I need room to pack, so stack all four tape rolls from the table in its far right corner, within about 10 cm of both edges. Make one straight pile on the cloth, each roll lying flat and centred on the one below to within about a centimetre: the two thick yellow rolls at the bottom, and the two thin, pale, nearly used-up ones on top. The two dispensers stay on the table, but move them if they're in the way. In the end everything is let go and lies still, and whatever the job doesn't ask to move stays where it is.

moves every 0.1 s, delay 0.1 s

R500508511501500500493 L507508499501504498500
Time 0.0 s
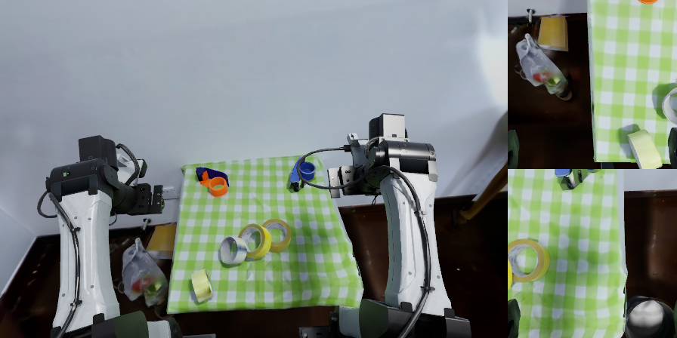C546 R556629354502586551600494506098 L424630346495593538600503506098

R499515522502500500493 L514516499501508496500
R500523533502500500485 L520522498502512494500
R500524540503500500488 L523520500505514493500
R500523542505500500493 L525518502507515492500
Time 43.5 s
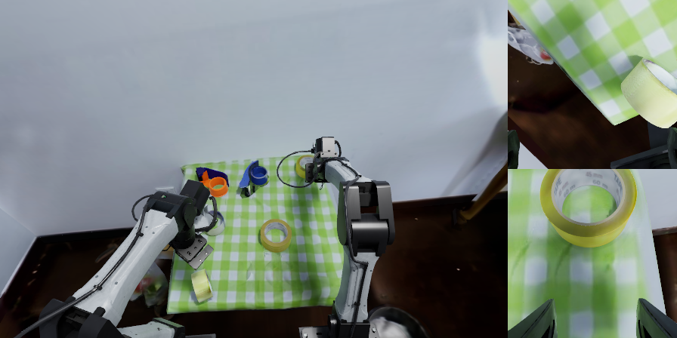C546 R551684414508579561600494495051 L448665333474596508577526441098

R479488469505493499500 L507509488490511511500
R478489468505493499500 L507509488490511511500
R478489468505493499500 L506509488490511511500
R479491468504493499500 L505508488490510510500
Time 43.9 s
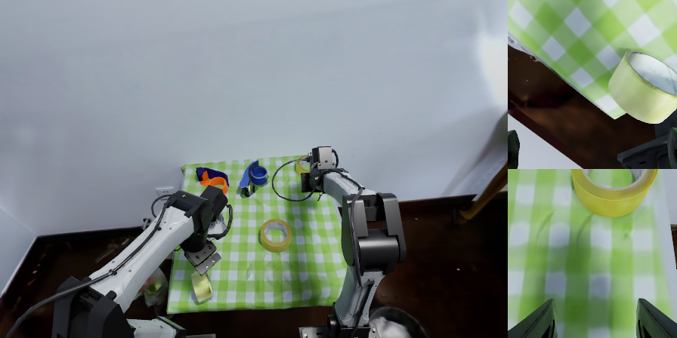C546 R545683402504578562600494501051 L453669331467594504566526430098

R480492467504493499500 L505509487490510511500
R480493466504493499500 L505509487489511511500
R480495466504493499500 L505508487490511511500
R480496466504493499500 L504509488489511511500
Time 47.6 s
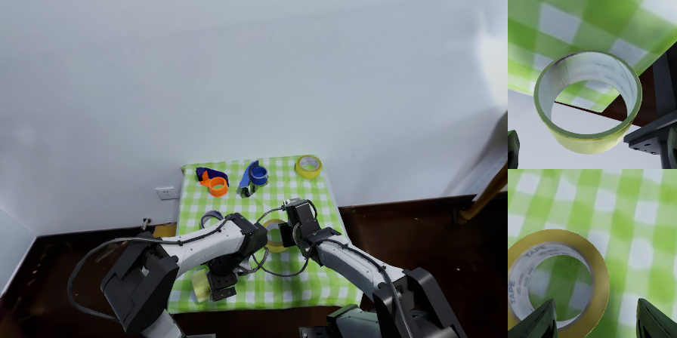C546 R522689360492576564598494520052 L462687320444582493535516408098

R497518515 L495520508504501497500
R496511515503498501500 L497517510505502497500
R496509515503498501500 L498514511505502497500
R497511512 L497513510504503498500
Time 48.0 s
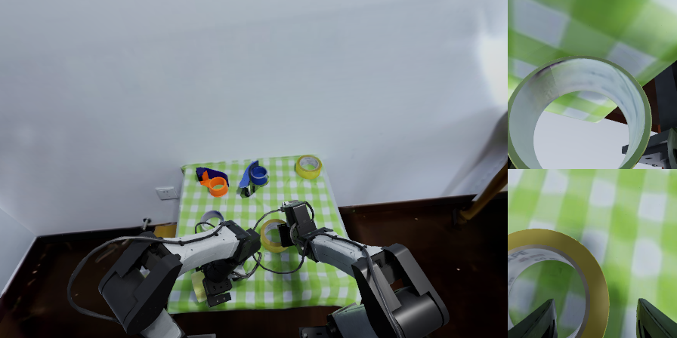C546 R522696364492577564598493520052 L458693319444582491537515408098

R498511509 L498511510504503498500
R498508506 L499507510504503499500
R499507506 L499507510504502499500
R499509506 L498507509503502499500
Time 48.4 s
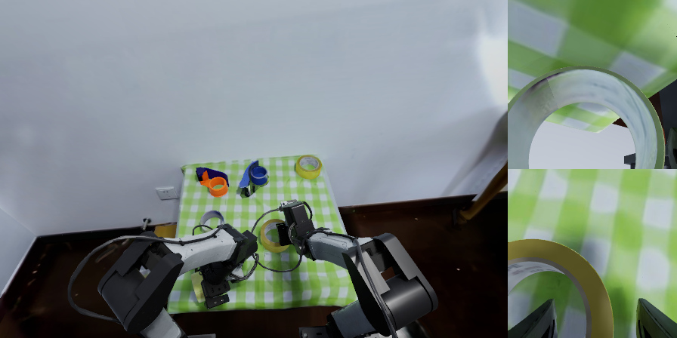C546 R521698366492576565598493520052 L457697319445583492537515408098

R499511506 L497508508503502500500
R499511505 L497508507502502500500
R500507504 L498506508503503500500
R500504503 L499504508502502500500
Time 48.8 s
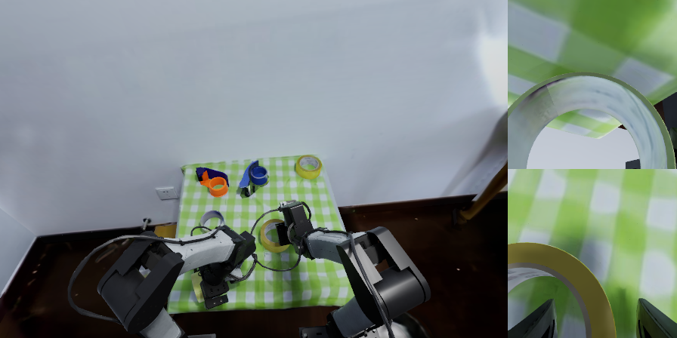C546 R521701367492576565598493520052 L456698319446584492537516408098

R500504502 L500503507502502500500
R500504501 L500502507502502500500
R501505501499499499493 L500501507502502501493
R501505500498499499493 L500501507502502501493
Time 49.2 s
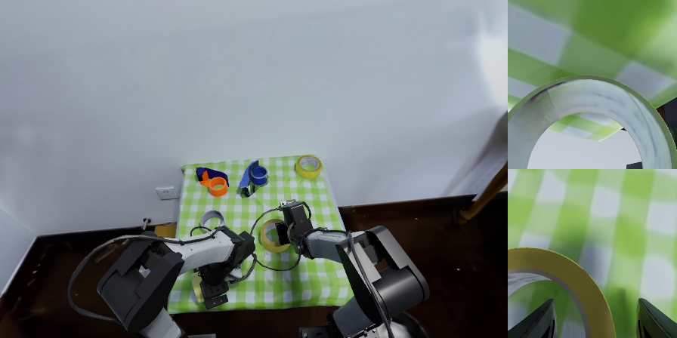C546 R521700368492575566598493520050 L456699320446584493537516408096

R501504500499499499486 L500501506502502501486
R500502500499499500486 L500501504501501500486
R500500501500499500486 L500501502500501500486
R500500501500500500486 L500501502500500500487
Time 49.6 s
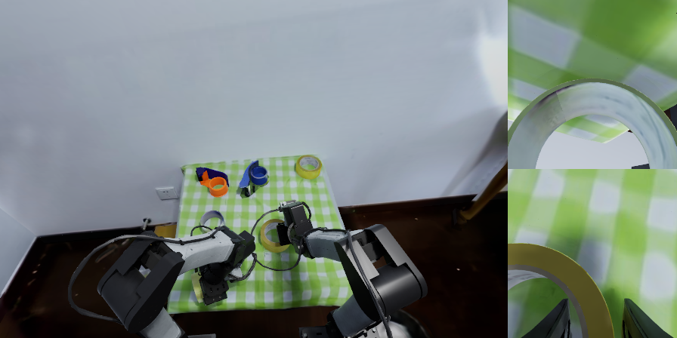C546 R521702368492576565598493520032 L456699321445584495535517408083

R500500501500500500486 L500501501500500500493
R500500500500500500486 L500501501500500500493
R501501500499500500487 L500501501500500500493
R501501500499500500493
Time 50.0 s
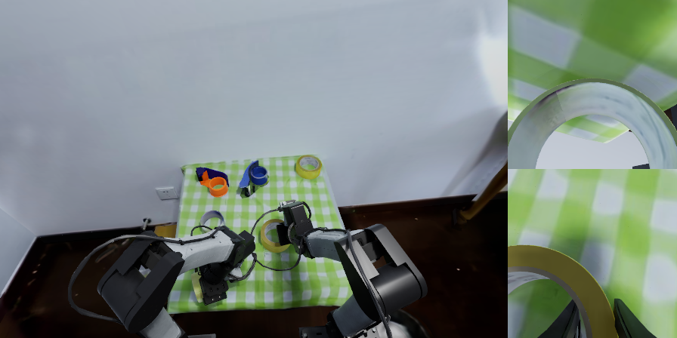C546 R521701368491576565598494521022 L456699321445584495535517408083

R501501500499500500493
R500500500500500499493
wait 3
R501496500 L501496501
R501491500 L501491501
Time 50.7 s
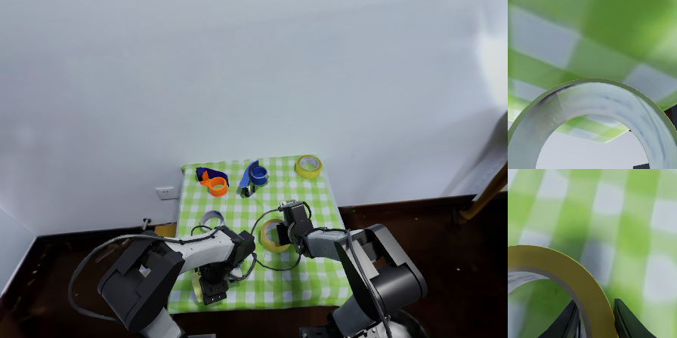C546 R521701368490576565597494522022 L456699321445584495534517408083

R501483500 L500483501
R500475500 L501476500
R500467500 L500468499
R498459503503501502490 L499462497
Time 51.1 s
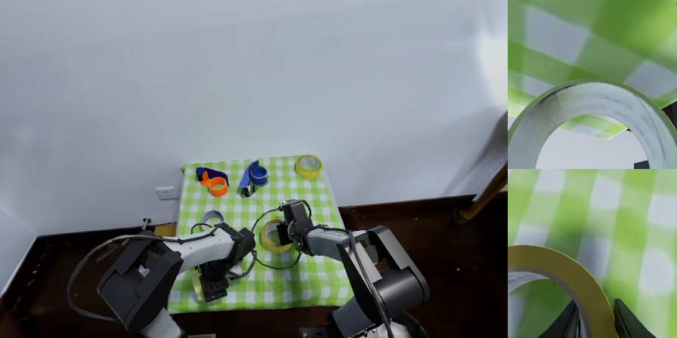C546 R522700367492578562597492522022 L456697322445584495535517408083

R504458516504503502490 L502469500502499496490
R511460527504506502490 L505477503504498492490
R511470525504506502490 L504486502504498493490
R513479528503506502490 L509489504505499490490
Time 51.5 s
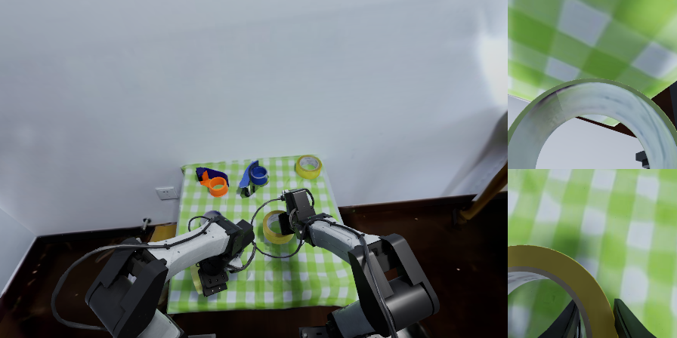C546 R524690372495577563598492518022 L457690324448586498537520409083

R514486530501506501490 L514491508506499487490
R516485538502507502490 L518491512508498484490
R511482531504505502490 L516492509507498486490
R510481532505505503490 L518492510507499485490
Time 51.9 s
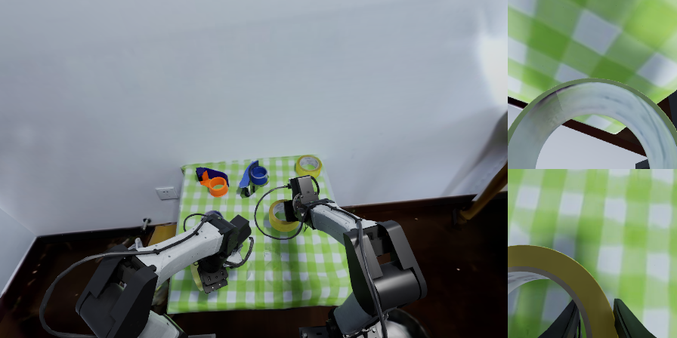C546 R530688381501579562599492509022 L458688326455589502540522411083

R512483533504505502490 L519491512508499484490
R515483541504506502490 L520491514509498482490
R512484532505505502490 L518492510507499485490
R511483532505505502490 L519492510508499485490
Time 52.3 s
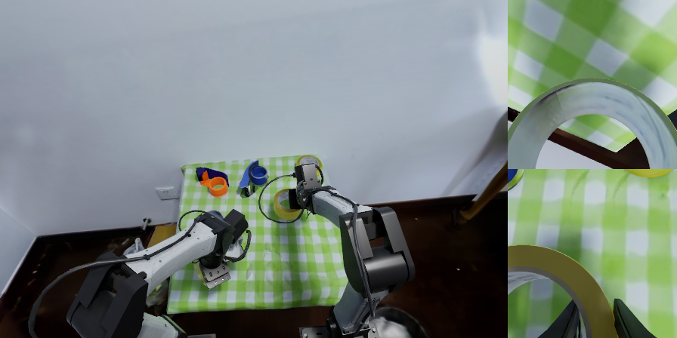C546 R535687391505578562600492503022 L461687330465594507545523414083

R513484534504506502490 L519493511508499484490
R516483543505507502490 L520492513509498482490
R513484533505506502490 L516494509507499486490
R514485531505507502490 L518494509507500486490
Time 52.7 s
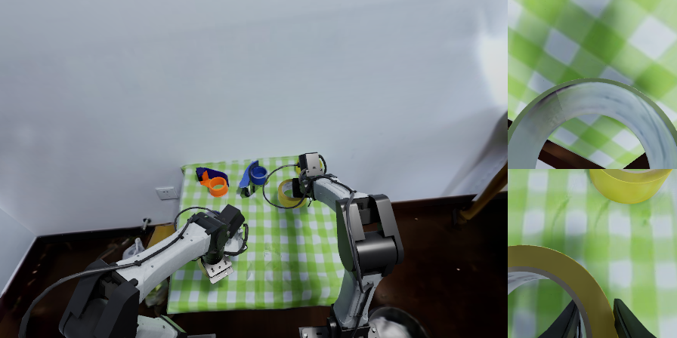C546 R540685401508578562600492497022 L464686333476596513550524417083

R515485533504508502490 L519494510508500484490
R518485542504509502490 L521493513510499482490
R514485532505507502490 L518493510508499485490
R516486530504508502490 L520492511509500485490
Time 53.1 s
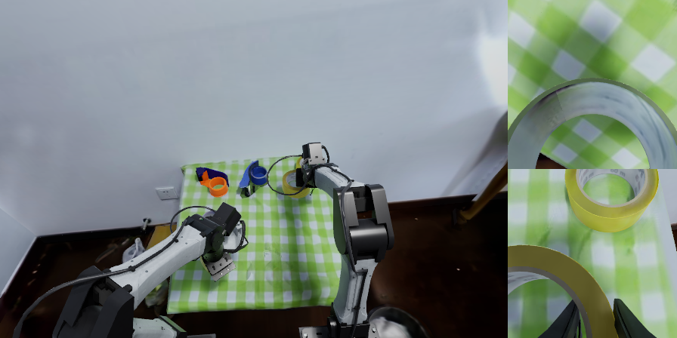C546 R545685412512578562599491491022 L466685336485597519554525420083

R516488531503509502490 L521492512509499483490
R519487542504510502490 L522491514510499481490
R515488531504508502490 L519490512509499484490
R517489529504509502490 L521489514510499483490
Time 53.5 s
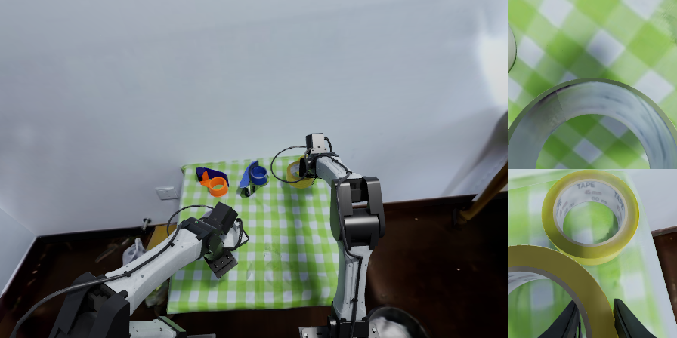C546 R550684422517578561598491484022 L468685339494597525558524422083

R517490531503509502490 L522489515510499482490
R519489541504510502490 L524488517512498480490
R515490530504508502490 L521488514510498483490
R516493527503508501490 L524486516512498481490
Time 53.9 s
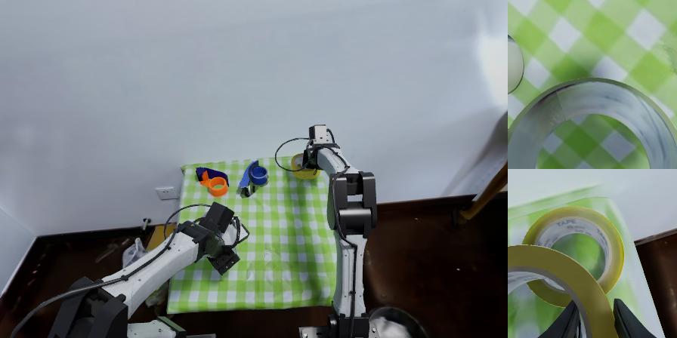C546 R556684433521577560597492477022 L471685342503595531562523425083

R516495528502507501490 L526484520513498478490
R513493529503506501490 L524485518512498480490
R512497523503504502490 L528482522514498477490
R510500516502503502490 L531480525516498475490
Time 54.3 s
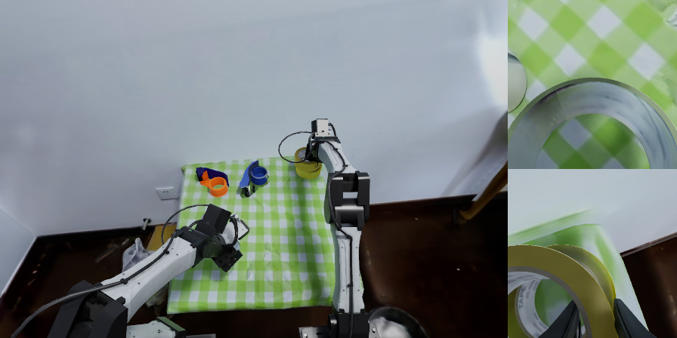C546 R560686442524577559596491472022 L474686346513591539567521428083

R506496513503502502490 L533479527518497472490
R502493510503502502490 L534476530520497470490
R499490505503501502490 L536473532521497470490
R498487506505501502490 L536471533521497470490
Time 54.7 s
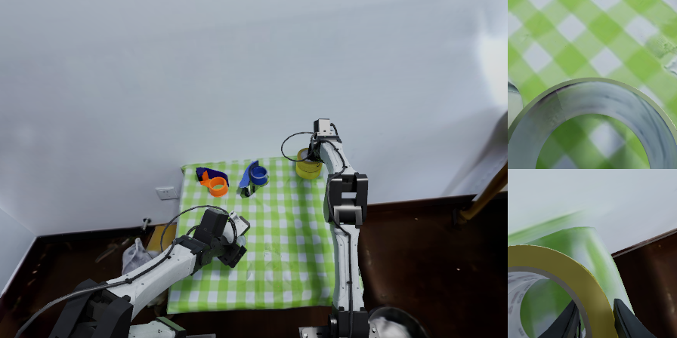C546 R563688444525578557595491471022 L478686351526583549574516434083

R498487506505501502490 L536471532521498470490
R497487506505501502490 L536471529521499471490
R498487506505501501490 L539469532519500474490
R498487506505501501490 L542466537517501478490
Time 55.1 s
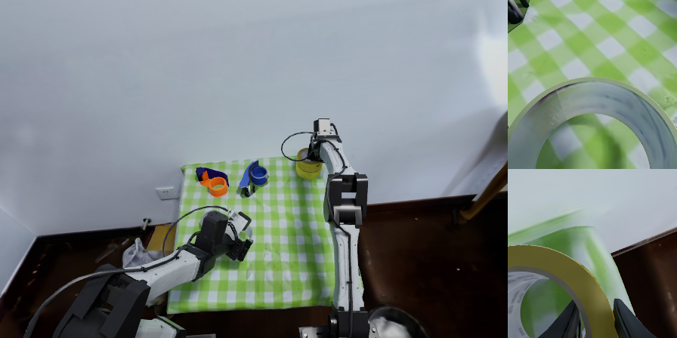C546 R563688444525578557595491470022 L483688358538570561580509440083

R499487506505500501490 L545466540515502482490
R500488505504500500490 L547463542514503486490
R499490503503500500490 L545464541513503488490
R499491502 L540469537511503490490
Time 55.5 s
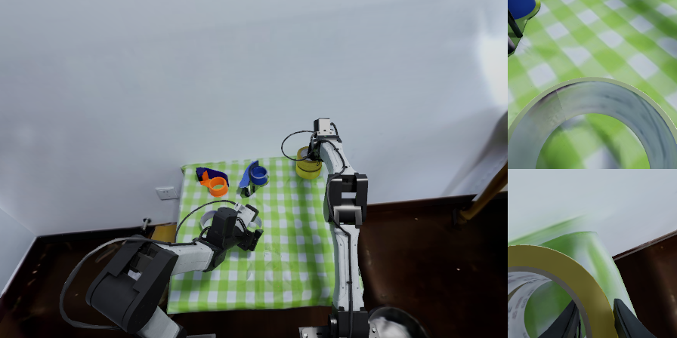C546 R563688445525577558595493469022 L492688368543563565581505441083

R500492501 L534478530509502491490
R501492501 L529483525508502492490
R500493500 L525482518507502493490
R500493500 L523480516508502493490
